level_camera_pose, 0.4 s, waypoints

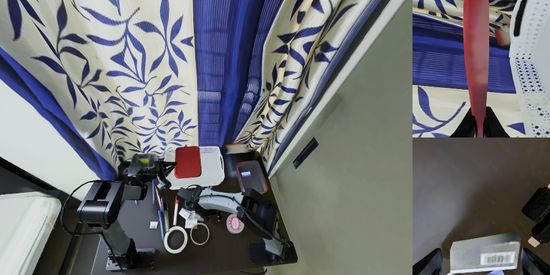R -15 883 234, 8 99 11, 80 0 -60, 64. L -165 739 417, 89 1 45, 0 100 -2, 9. Camera 901, 0 78 63, 100 0 0
R496721308508599511580500440064 L459685354589501545500600498009

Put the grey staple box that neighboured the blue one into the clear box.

R496720308509599510579499439032 L459685354589501546500600498000
